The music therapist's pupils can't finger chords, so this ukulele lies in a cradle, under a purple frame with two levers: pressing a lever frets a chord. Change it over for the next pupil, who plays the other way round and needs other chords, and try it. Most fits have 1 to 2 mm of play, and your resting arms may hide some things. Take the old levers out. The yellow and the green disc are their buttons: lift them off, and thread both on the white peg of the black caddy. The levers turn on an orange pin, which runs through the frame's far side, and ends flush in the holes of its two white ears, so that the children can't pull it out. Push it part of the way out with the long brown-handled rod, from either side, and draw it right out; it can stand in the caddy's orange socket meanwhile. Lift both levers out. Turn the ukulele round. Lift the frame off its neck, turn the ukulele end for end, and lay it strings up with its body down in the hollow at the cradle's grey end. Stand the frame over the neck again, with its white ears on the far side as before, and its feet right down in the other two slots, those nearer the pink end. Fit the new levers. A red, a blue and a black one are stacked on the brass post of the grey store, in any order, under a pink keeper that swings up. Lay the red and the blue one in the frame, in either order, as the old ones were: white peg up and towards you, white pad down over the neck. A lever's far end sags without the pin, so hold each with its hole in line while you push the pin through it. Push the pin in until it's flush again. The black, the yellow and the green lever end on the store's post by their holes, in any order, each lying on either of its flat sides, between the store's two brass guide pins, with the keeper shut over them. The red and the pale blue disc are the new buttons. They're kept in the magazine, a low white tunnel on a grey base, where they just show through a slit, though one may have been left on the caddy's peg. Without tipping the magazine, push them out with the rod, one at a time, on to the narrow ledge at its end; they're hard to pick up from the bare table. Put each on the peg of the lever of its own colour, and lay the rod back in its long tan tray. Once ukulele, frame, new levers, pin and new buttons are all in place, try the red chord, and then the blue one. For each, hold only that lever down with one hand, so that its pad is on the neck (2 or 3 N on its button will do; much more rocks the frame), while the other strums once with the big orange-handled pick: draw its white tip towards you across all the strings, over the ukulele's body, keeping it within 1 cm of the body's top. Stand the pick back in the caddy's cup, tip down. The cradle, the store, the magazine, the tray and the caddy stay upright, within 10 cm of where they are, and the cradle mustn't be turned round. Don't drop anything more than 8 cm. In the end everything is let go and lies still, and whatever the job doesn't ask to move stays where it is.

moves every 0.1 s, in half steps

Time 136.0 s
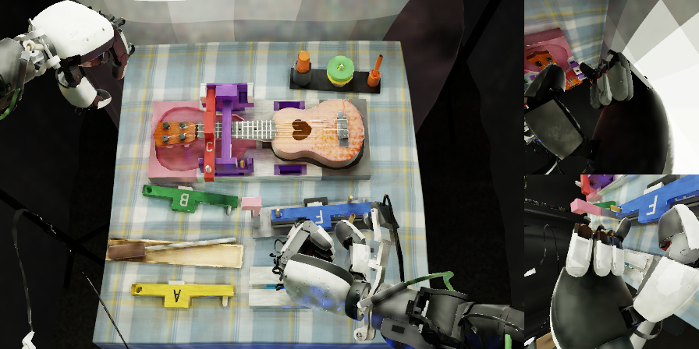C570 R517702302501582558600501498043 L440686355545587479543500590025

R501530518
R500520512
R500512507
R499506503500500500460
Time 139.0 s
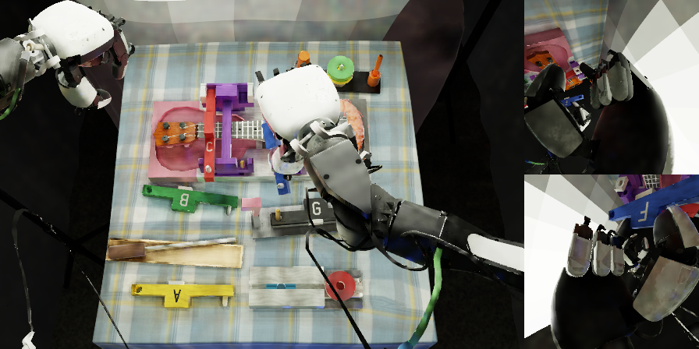C570 R499681332436576504512515402035 L440686355545587479543500590025

R437498551445524544490
R450506545457520534490
R461514539470516527490
R479516524485508514490
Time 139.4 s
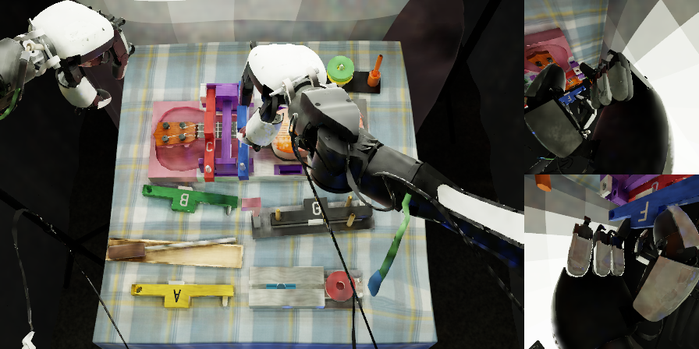C570 R491682339420560494499489401035 L440686355545587479543500590025

R491512512496502505490
R500510507
R497512502
R500512504
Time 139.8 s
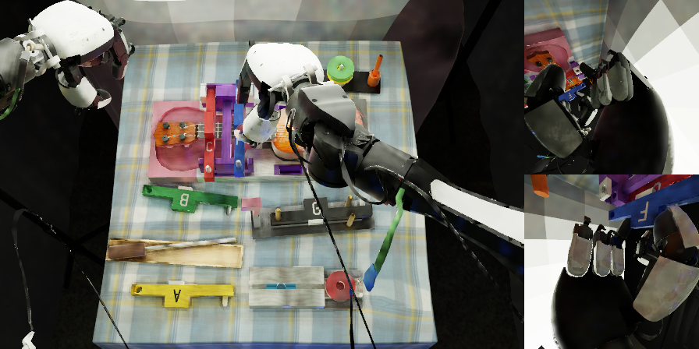C570 R490684341419559494499488401035 L440686355545587479543500590025

R499510503
R499506503
hold
hold
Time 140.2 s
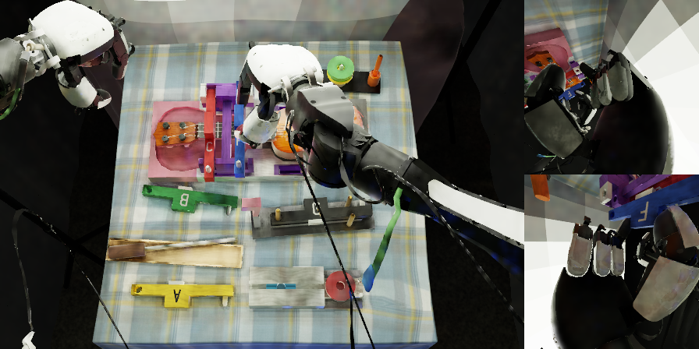C570 R490685341419559494499488401035 L440686355545587479543500590026

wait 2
R501502502
R503506501499500503490
R504512502
R504514502
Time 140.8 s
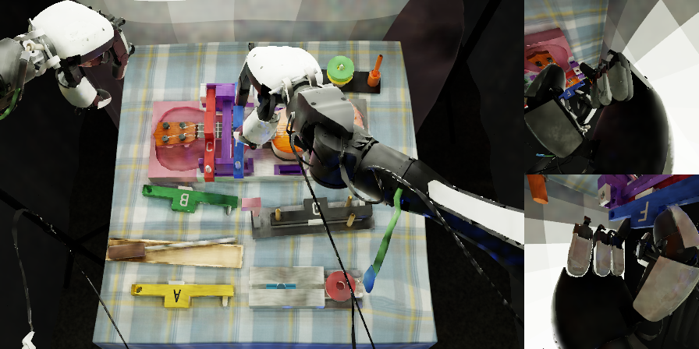C570 R490687341419558493500488401035 L440686355545587479543500590026

R503514505
R500514504
R499514503
R499514503
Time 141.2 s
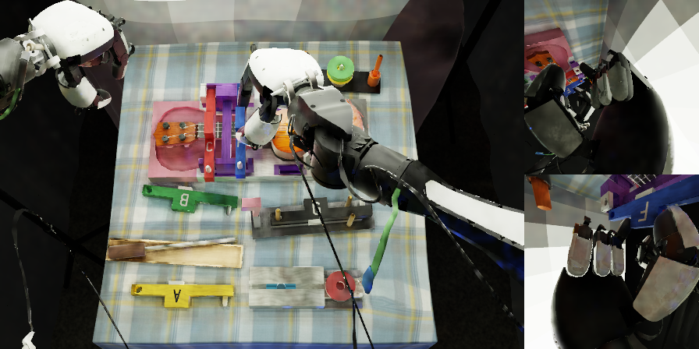C570 R490689342419558493499488401035 L440686355545587479543500590026

R501510502
R501504502
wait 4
R498502501
R498504501
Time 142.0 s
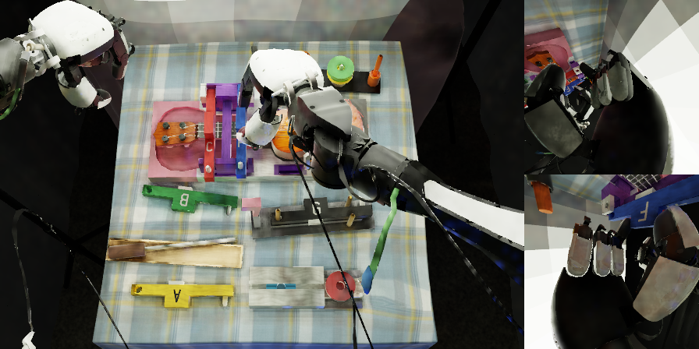C570 R490690342419558494499488401035 L440686355545587479543500590026

R499510503
R499516503
R499518503
R499518503
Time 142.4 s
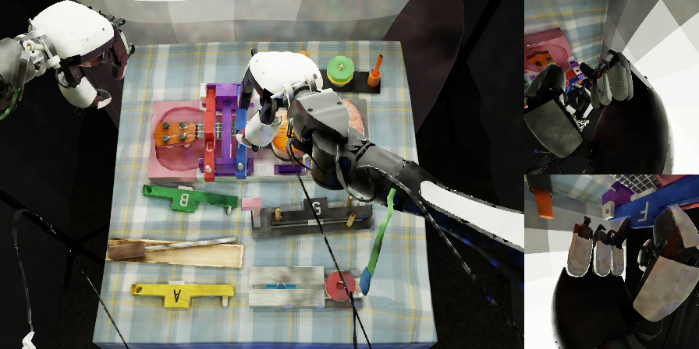C570 R490693343419558494499488401035 L440686355545587479543500590026

R499512503
R501510502
R500504500
hold
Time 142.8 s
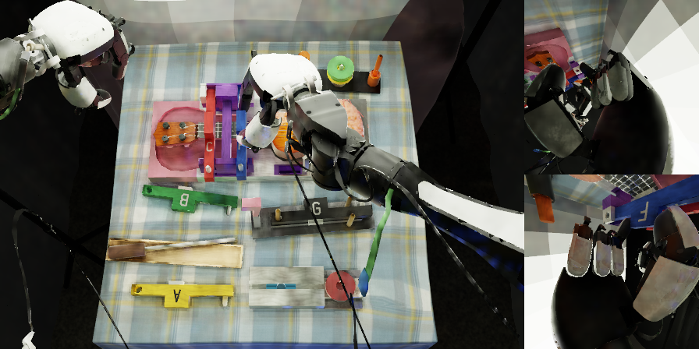C570 R490694343419558493499488401035 L440686355545587479543500590026

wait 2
R500500500500500500517
R501500502500500500517
R501498502500500500515
R501498502500500500510
